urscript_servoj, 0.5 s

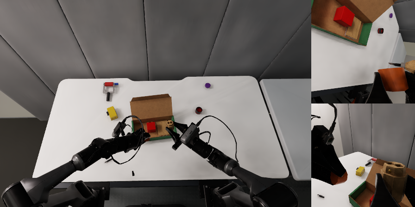R joints 24 74 -17 -32 -50 21, 263 -67 269, 64 77 -7, 76 -64 -6, 32. L joints -43 66 -40 -26 19 -55, 221 44 239, 41 -65 -64, 37 -53 77, 32. Camera -46 5 1025, 49 -1 -87, 0 -100 1
servoj([0.4229, 1.2911, -0.3002, -0.5632, -0.8751, 0.3704]) # right
rq_move(174) # right
servoj([-0.7487, 1.1472, -0.6901, -0.4478, 0.3344, -0.9520]) # left
rq_move(174) # left

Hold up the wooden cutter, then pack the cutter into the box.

rq_move(207) # right
servoj([-0.8102, 1.2942, -0.4579, -0.1831, -0.0123, -0.5084]) # left
rq_move(207) # left
